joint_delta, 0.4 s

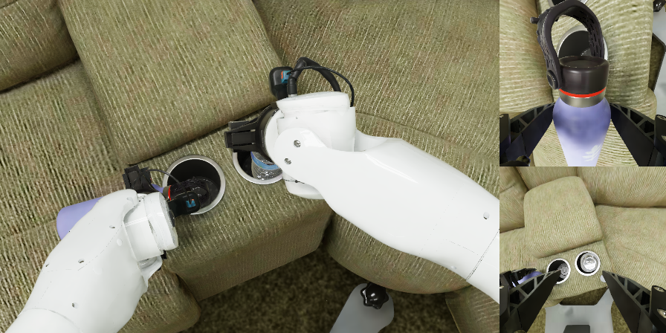R joints -47 -58 28 -80 102 33 -53, 526 -131 208, 46 6 -89, -7 -99 -10, 70. L joints 43 -88 2 -26 -8 24 -21, 515 70 34, 38 -3 -92, -92 -7 -38, 73. Camera 203 -24 1039, 32 -8 -94, -23 -97 0

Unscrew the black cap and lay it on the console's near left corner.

R492506513475526488468499 L481562497374498565493459
